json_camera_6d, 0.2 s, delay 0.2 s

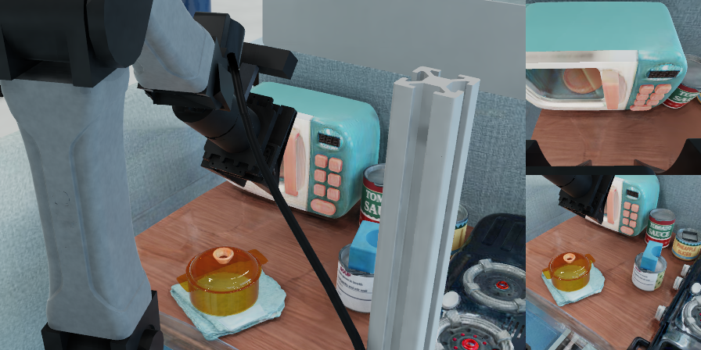R -8 13 845, 41 28 87, 84 25 -48, 46. Camera 511, 0 -88 -48
{"arm": {"position": [-0.008, 0.013, 0.845], "rotation": [0.355, -0.925, 0.133, 0.840, 0.254, -0.479], "gripper": 0.046}}

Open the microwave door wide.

{"arm": {"position": [0.010, -0.018, 0.864], "rotation": [0.311, -0.949, 0.045, 0.850, 0.256, -0.461], "gripper": 0.047}}
